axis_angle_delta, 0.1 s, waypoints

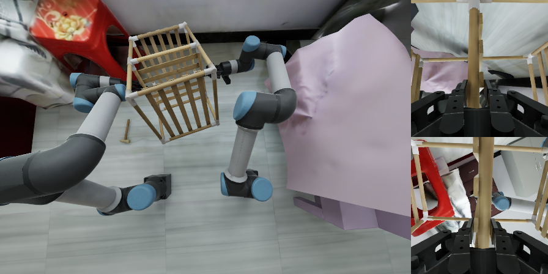R 654 -40 358, -21 97 7, -88 -22 43, 23. L 568 294 360, 4 -92 -39, 87 22 -43, 23. Camera 168 1 1104, 15 -4 -99, -6 -100 3

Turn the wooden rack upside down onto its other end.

right position: 0.2 0.7 0.9; rotation: -0.25 0.97 0.00 25.9; gripper: 0.0
left position: 0.6 0.7 0.5; rotation: -0.26 0.97 -0.01 25.8; gripper: 0.0
